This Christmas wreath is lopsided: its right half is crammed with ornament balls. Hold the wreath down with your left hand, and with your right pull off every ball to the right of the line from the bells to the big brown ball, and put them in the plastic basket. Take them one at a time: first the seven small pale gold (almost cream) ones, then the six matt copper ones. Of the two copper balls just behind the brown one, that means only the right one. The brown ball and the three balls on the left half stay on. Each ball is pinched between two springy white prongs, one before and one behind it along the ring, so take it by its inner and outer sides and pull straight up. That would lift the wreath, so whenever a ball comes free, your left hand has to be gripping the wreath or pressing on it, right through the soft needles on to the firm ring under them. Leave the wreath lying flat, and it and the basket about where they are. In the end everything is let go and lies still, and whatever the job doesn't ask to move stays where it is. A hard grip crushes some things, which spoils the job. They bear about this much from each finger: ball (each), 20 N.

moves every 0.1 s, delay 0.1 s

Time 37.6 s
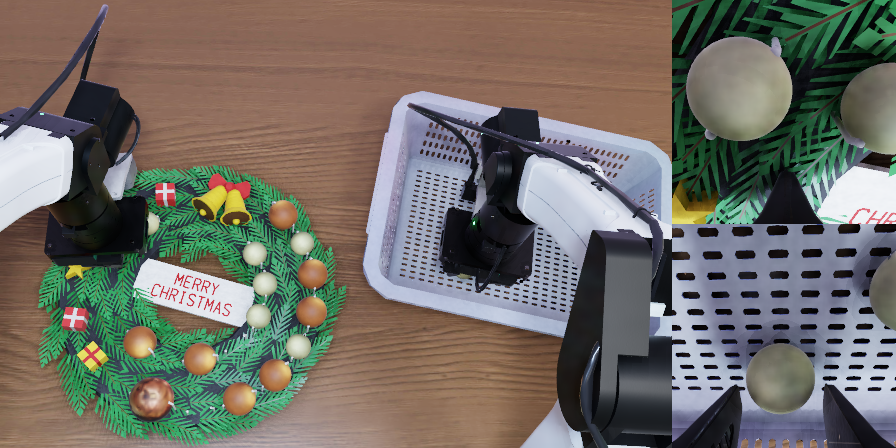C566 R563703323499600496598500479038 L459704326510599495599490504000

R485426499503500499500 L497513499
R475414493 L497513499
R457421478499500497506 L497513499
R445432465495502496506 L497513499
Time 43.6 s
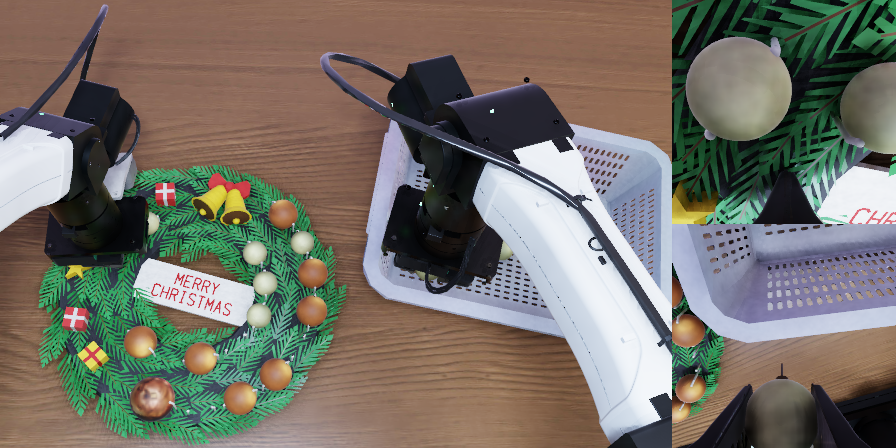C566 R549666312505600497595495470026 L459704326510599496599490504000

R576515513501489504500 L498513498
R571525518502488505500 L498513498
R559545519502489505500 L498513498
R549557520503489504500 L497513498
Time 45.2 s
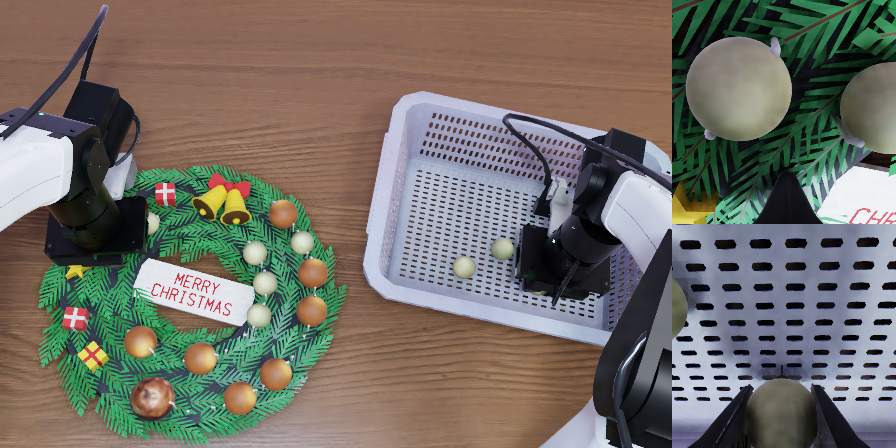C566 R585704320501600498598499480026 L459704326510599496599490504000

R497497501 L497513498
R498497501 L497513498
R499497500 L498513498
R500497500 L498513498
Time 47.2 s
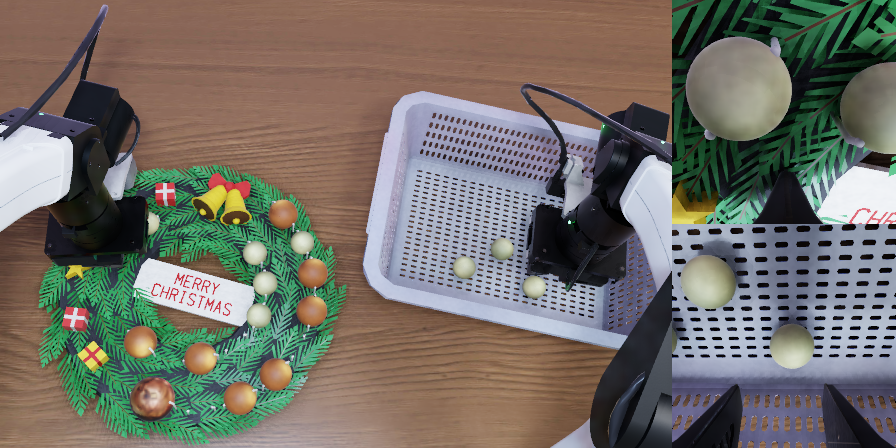C566 R582686322500600503598501479037 L459704326510599496599490504000

R436448485495505501506 L498513498
R426464481494508501500 L498513498
R423474480494511501500 L497513499
R421484482495514500500 L497513498
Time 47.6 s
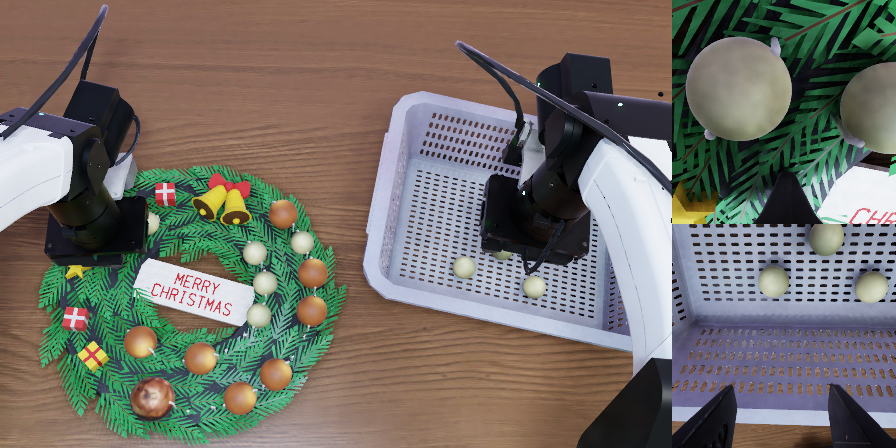C566 R562672319499600502598501481042 L459704326510599496599490504000

R421489486497516500500 L497513498
R420495489498517499500 L498513498
R420500491499517499500 L498513498
R421513494498516499500 L498513498
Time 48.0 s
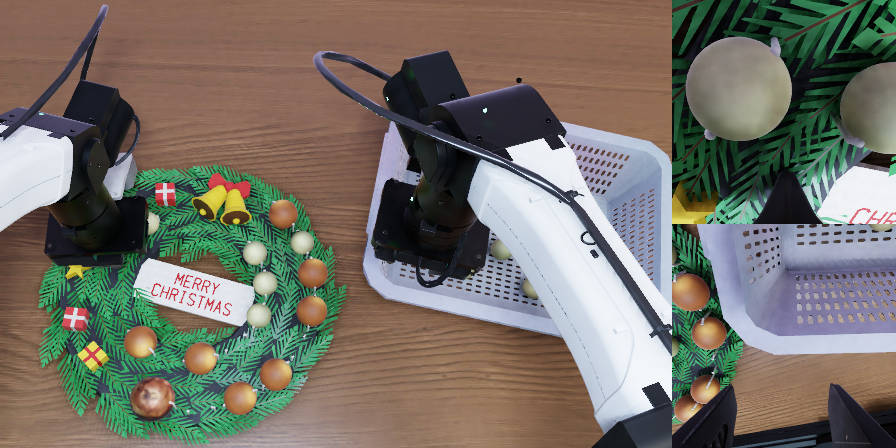C566 R531667313498600501597502474042 L459704326510599496599490504000

R422525494498516499500 L497513498
R433539497499514499500 L497513499
R440547501500512499500 L497513498
R456550505502510500500 L498513498
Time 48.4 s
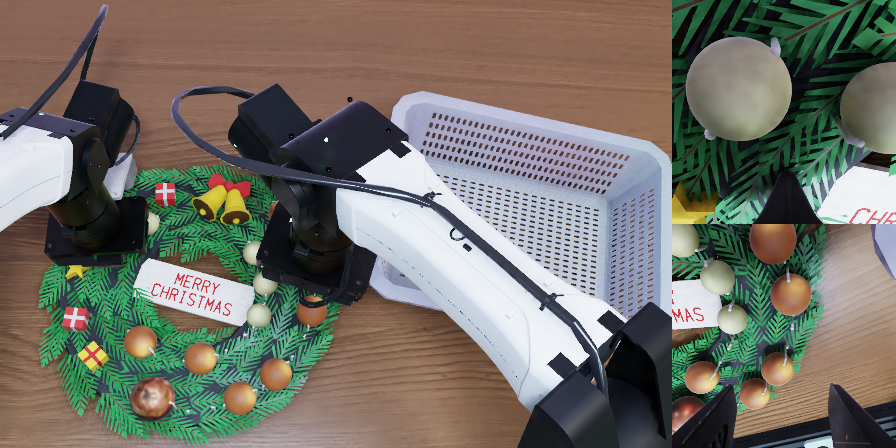C566 R511674309500600497595499468042 L459704326510599496599490504000

R468551505501507500500 L498513498
R481542504501505500500 L497513498
R487533504501503500500 L497513498
R492523503 L497513498
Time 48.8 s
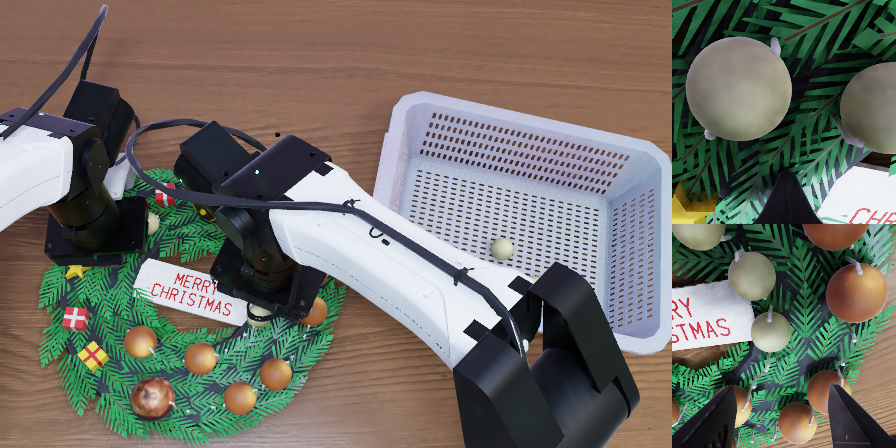C566 R501687309499600498592500461042 L459704326510599496599490504000

R494517501 L498513498
R496514500 L498513498
R498514498 L498513498
R499514497499500497500 L497513498
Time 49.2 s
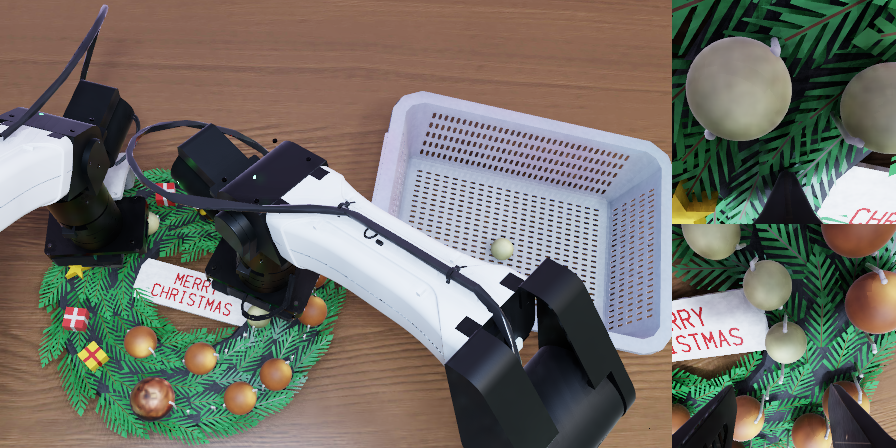C566 R500687310497600500592503460042 L459704326510599496599490504000

R499514497498500497500 L497513498
R500512497498500497500 L497513498
R501507499 L498513498
R501502500 L498513498
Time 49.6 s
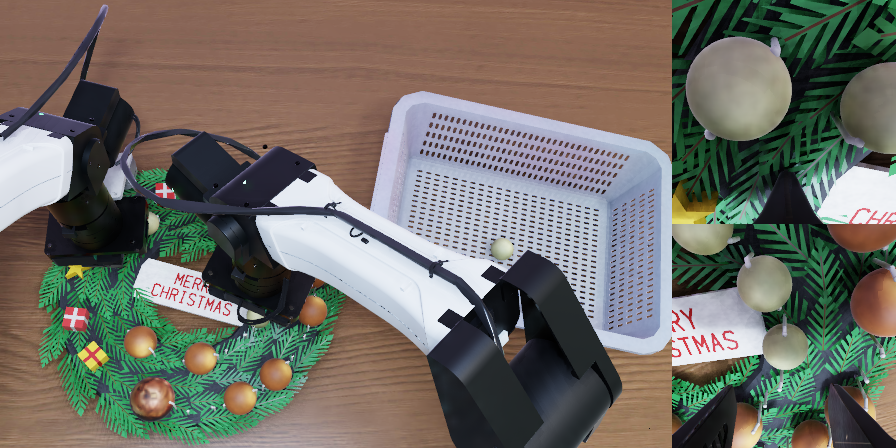C566 R500691310499600498592500460042 L459704326510599496599490504000

L498513498
L497513498
L497513498
L497513498
R501506501 L498513498
R501513500 L498513498
R501523500 L498513498
R500531501 L497513498
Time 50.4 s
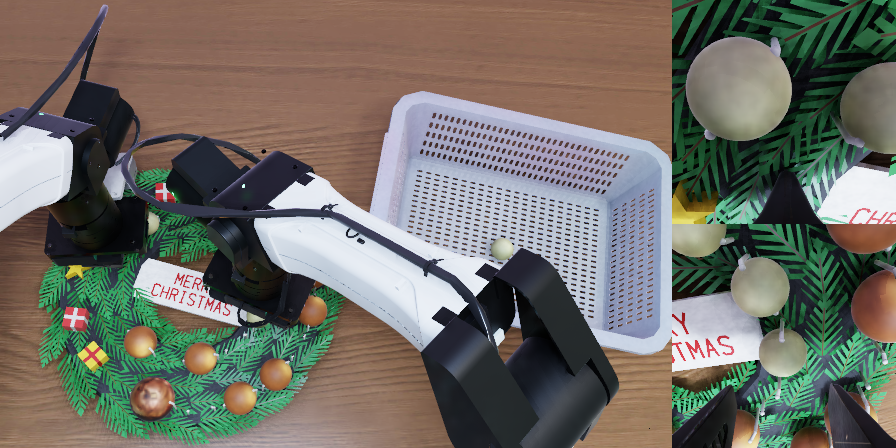C566 R501694309500600498592499460042 L459704326510599496599490504000

R498530503 L497513498
R496526504 L497513498
R495516505503500502495 L498513498
R496510504502500501495 L498513498
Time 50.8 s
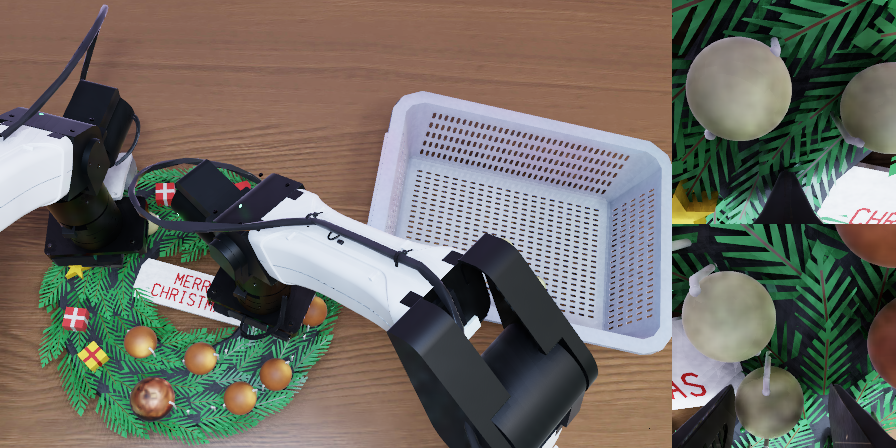C566 R501702308501600497592498460042 L459704326510599496599490504000

R497504504502500501494 L497513498
R498502504501500501494 L497513498
R499501502501500501494 L497513498
R499501501501500500494 L498513498
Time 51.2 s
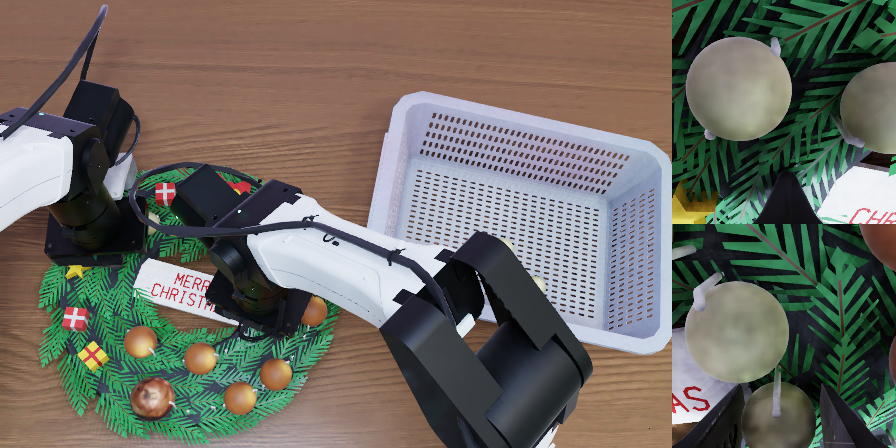C566 R500704309500600498592499460033 L459704326510599496599490504000

R500501501500500500494 L498513498
R500500501500500500494 L498513498
R500500501500500500494 L497513498
R501500501500500500494 L497513498
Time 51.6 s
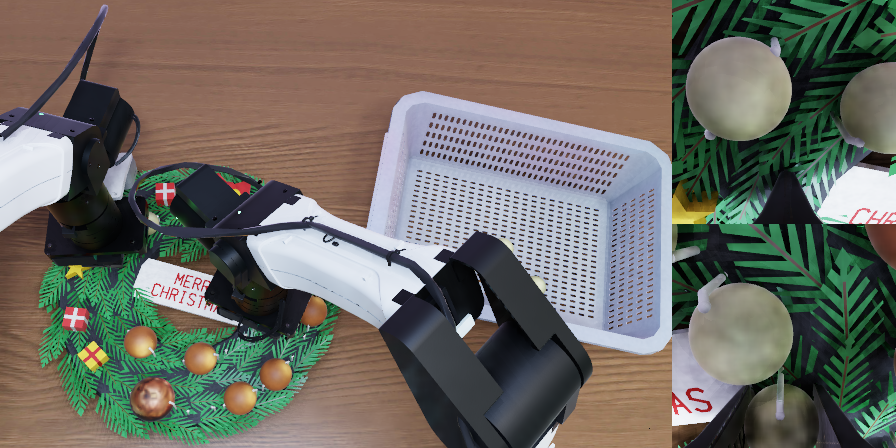C566 R500704309500600499592500460028 L459704326510599496599490504000

R500500501500500500495 L497513498
R500500501500500500507 L498513498
R500496499 L498513498
R499491497 L497513498
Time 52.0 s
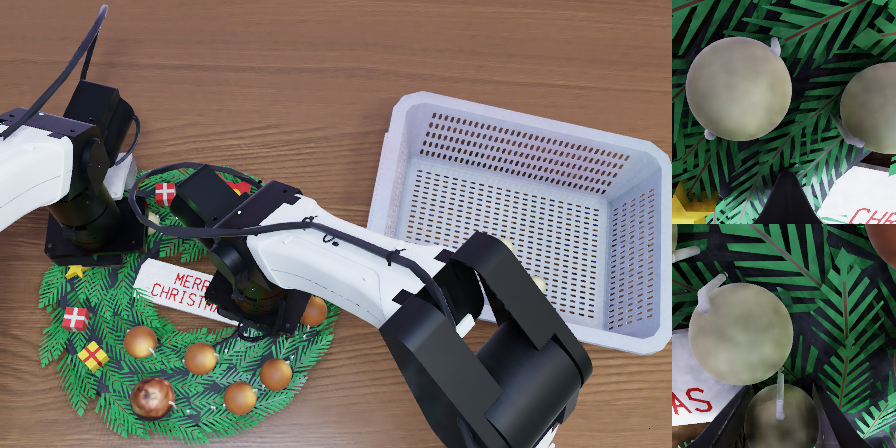C566 R500704309500600499592500460028 L459704326510599496599490504000

R499478497 L497513498
R500465498 L497513498
R504444499500498500500 L498513498
R507426501502497501500 L498513498
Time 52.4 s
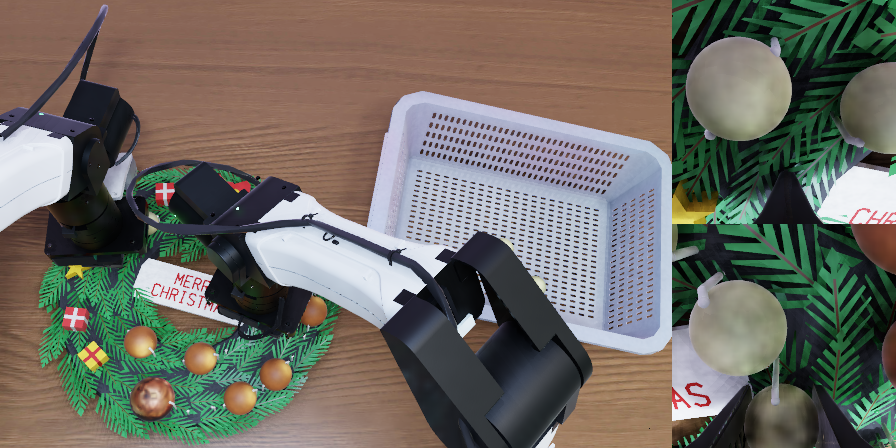C566 R501700309502600496592496460028 L460704326510599496599490504000

R522414509505494502500 L498513498
R538413511506490501500 L497513498
R563429515506486498500 L497513498
R576444516507481496500 L497513498
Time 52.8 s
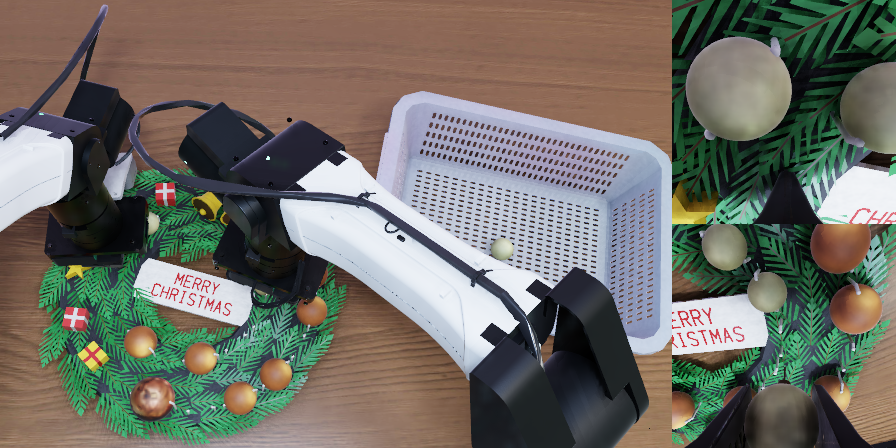C566 R507676315498600504594503465028 L460704326510599496599490504000

R583463518508477496500 L497513498
R583474520510473496500 L497513498
R582490522510470497500 L498513498
R578499525511468497500 L498513498
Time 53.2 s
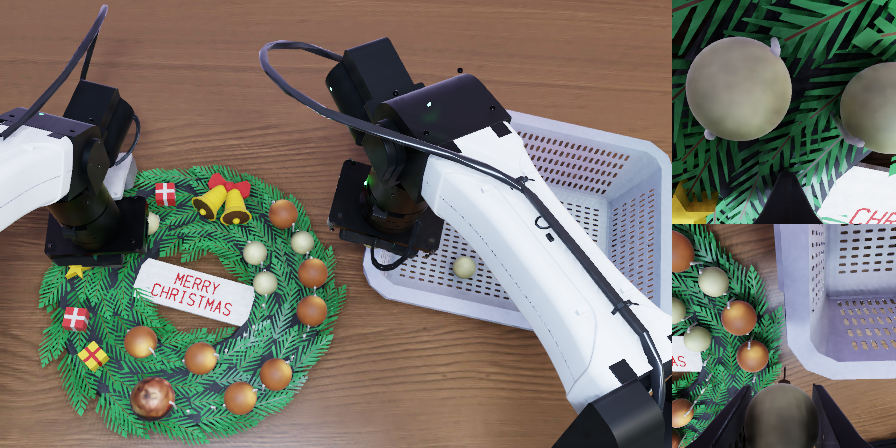C566 R532668321500600509597502478028 L460704326510599496599490504000

R570514530513468498500 L498513498
R563524533514469500500 L497513498
R547538533515472501500 L497513498
R535547536515475502500 L497513498
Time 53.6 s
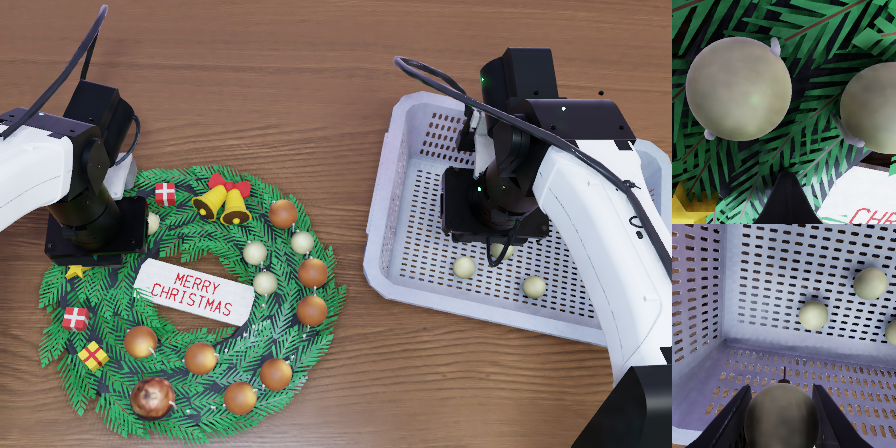C566 R561677328500599515600500500028 L460704326510599496599490504000

R518553533513480502500 L498513498
R508553531511484502500 L498513498
R500540528512489502500 L497513498
R499530527512493503500 L497513498
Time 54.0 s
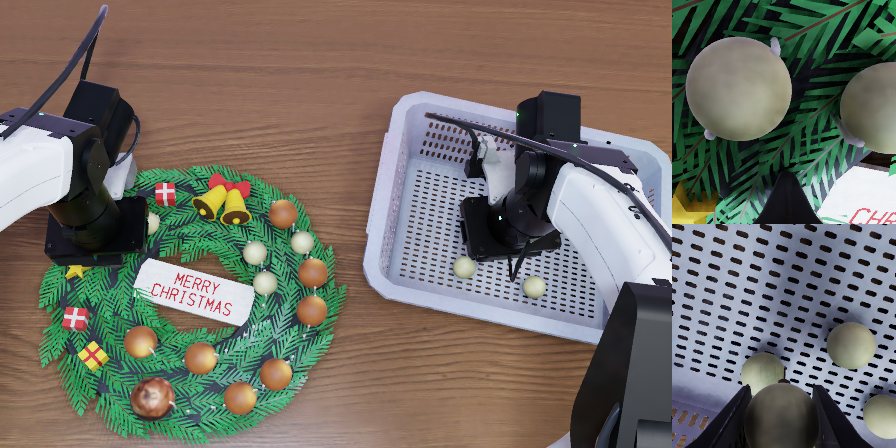C566 R566696331498599516599500514028 L460704326510599496599490504000

R499518523511496503500 L497513498
R498511520509497503500 L498513498
R497503515508498503500 L498513498
R497499512506498503500 L498513498
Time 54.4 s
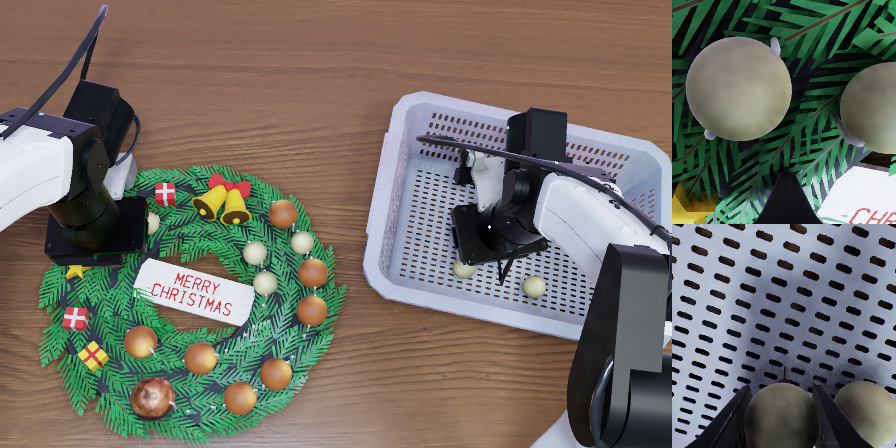C566 R567704335497598521598499517028 L460704326510599496599490504000

R497498508505498503500 L497513498
R496498507504498503500 L497513498
R496498506504499503500 L497513498
R496498505503499503500 L497513498
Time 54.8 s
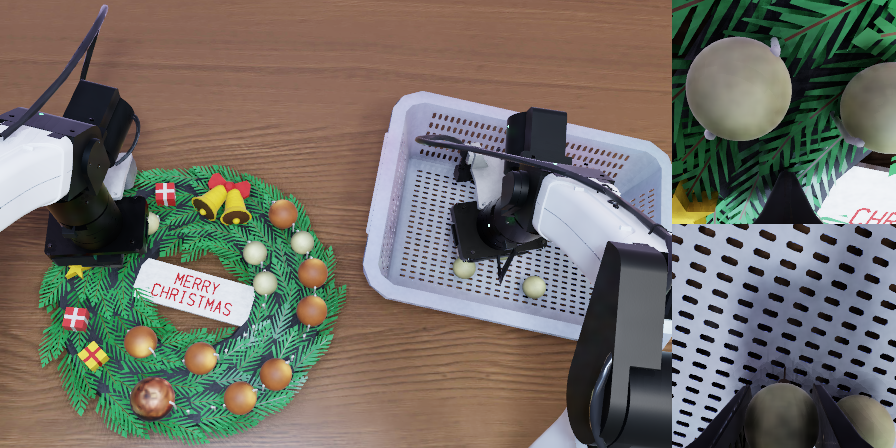C566 R567704336497597523598499518028 L460704326510599496599490504000

R497498504503499503500 L497513498
R498498503502499502500 L498513498
R499499502 L498513498
L498513498
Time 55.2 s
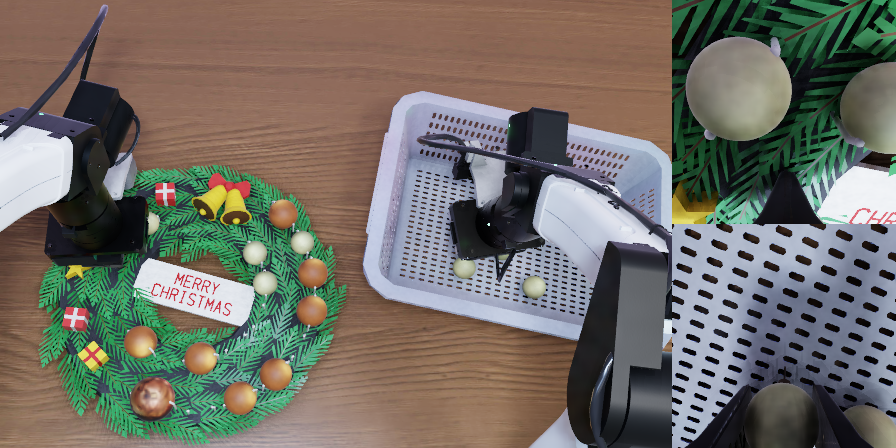C566 R566704337494597525598501519028 L460704326510599496599490504000

L497513498
L497513498
L497513498
R501498499500500500514 L498513498
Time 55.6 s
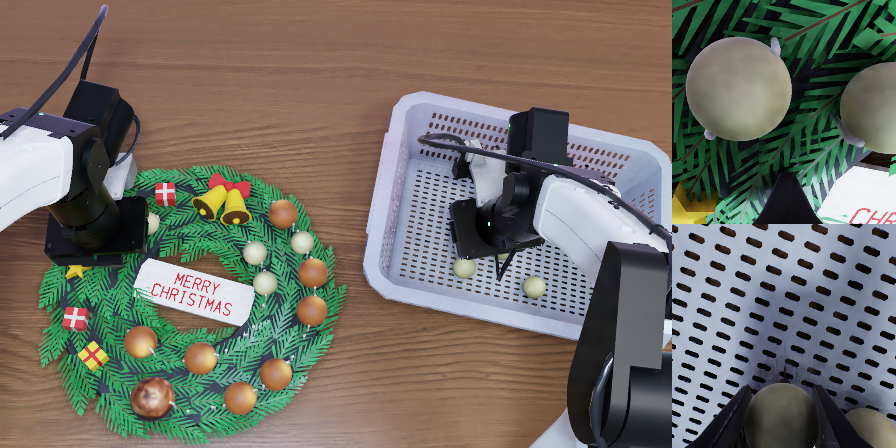C566 R566703337494597525598501519028 L460704326510599496599490504000

R501498499500500500509 L498513498
R500493500 L497513498
R500488500 L497513498
R500471500 L497513498
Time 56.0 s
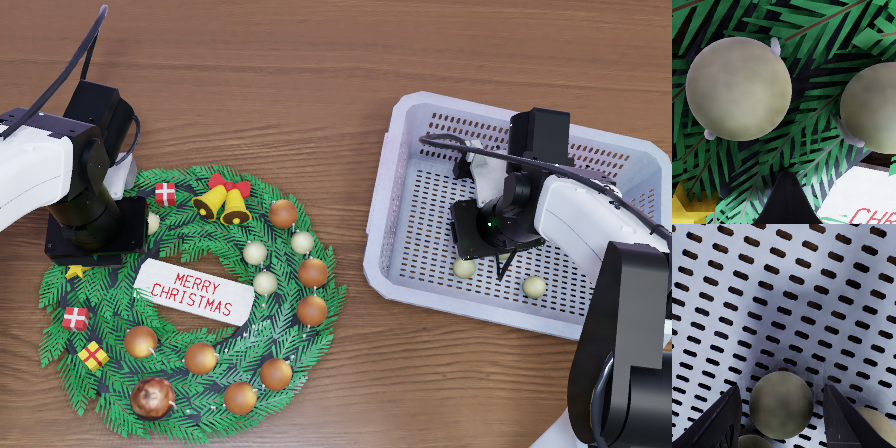C566 R566704337494597525598501519037 L460704326510599496599490504000

R500454501 L498513498
R493430503501501499500 L498513498
R486416501500501499500 L498513498
R466422490495503499506 L497513498
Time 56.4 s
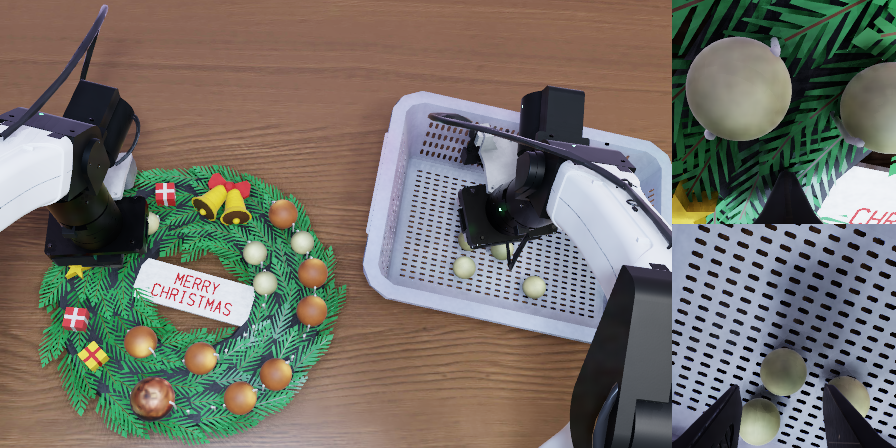C566 R566691338494597525598501519037 L460704326510599496599490504000

R448435478489504499506 L497513498
R432458467484505498500 L497513498
R428473462482508497500 L498513498
R428487462482511496500 L497513498
